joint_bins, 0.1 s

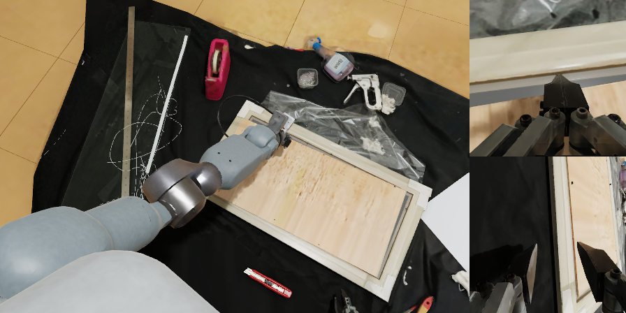R joints -79 53 0 74 -56 17 12, 346 -190 55, 68 51 -53, 57 8 81, 39. L joints 24 -86 -18 -16 -14 15 -1, 687 234 19, 62 2 -78, 4 -100 0, 0. Camera 111 -2 1187, 31 25 -92, 62 -78 0

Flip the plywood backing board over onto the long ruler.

128 128 128 128 128 128 128 101 128 128 128 129 128 127 128 0
